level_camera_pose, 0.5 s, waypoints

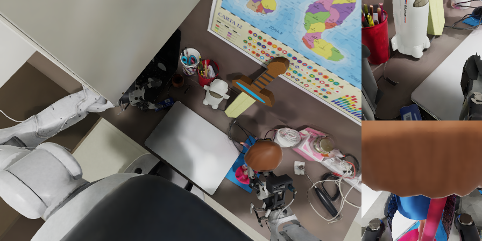R 264 686 -14, -25 31 92, 97 12 22, 45. L -76 679 242, 100 1 6, 6 0 -100, 81. Camera 856, 0 98 20, 100 0 0
R566671246475531592597512522045 L481670310600501506506500400081

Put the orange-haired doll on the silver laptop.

R544669252435505576576506564000 L495672288594499465465503406081
